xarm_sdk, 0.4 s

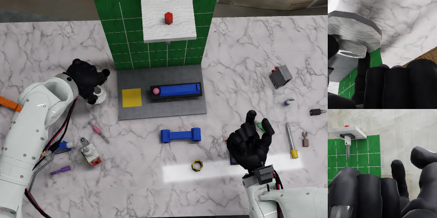R 395 -269 283, 68 -39 63, -67 -67 31, 19, tips -12 -143 194, -2 -162 187, -30 -137 94, -13 -136 82, 2 -128 80. L 540 184 110, -23 -17 -96, 96 -21 -19, 36, tips -39 143 188, -25 178 183, -29 139 85, -18 136 76, 1 130 70. Camera 165 -24 1124, 29 0 -96, -2 -100 0
right.set_servo_cartesian([395.1, -269.1, 283.3, 26.2, -45.8, 115.6])
right.set_gripper_position(178)
right.move_thumb(-12.3, -143.4, 194.4)
right.move_index(-2.2, -162.3, 186.9)
right.move_middle(-29.7, -137.5, 94.5)
right.move_ring(-13.3, -136.2, 82.5)
right.move_little(1.9, -128.4, 80.1)
left.set_servo_cartesian([539.9, 183.9, 109.8, -168.8, 12.2, 80.1])
left.set_gripper_position(324)
left.move_thumb(-38.6, 142.5, 188.3)
left.move_index(-25.1, 178.3, 183.4)
left.move_middle(-28.9, 138.8, 85.5)
left.move_ring(-17.9, 135.7, 75.6)
left.move_little(1.0, 130.2, 69.6)

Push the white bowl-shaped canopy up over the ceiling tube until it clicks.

right.set_servo_cartesian([395.1, -269.1, 283.4, 26.1, -45.8, 115.6])
right.set_gripper_position(208)
right.move_thumb(-12.2, -143.4, 194.4)
right.move_index(-2.2, -162.2, 186.8)
left.set_servo_cartesian([545.6, 152.3, 131.4, -165.2, -2.1, 69.4])
left.set_gripper_position(0)
left.move_thumb(-38.9, 142.6, 188.3)
left.move_index(-25.5, 178.9, 183.6)
